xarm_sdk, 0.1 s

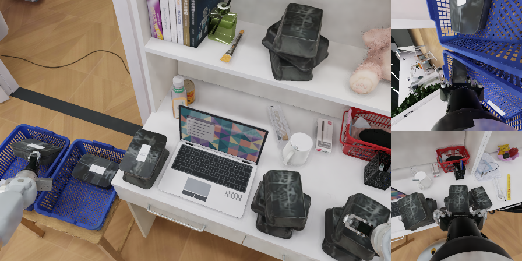R 442 -425 180, 42 -15 -89, -33 -95 1, 102. L 519 743 -104, 70 46 -55, -63 4 -77, 46. Camera 87 -55 1003, 55 16 -82, 27 -96 0
right.set_servo_cartesian([442.4, -424.6, 179.7, 179.7, -26.7, -18.9])
right.set_gripper_position(848)
left.set_servo_cartesian([518.9, 742.9, -104.3, -125.5, 18.5, -69.7])
left.set_gripper_position(387)

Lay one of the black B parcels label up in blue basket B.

right.set_servo_cartesian([461.5, -432.0, 170.5, 179.9, -26.6, -19.4])
right.set_gripper_position(850)
left.set_servo_cartesian([521.5, 748.2, -115.0, -126.1, 19.1, -69.5])
left.set_gripper_position(10)
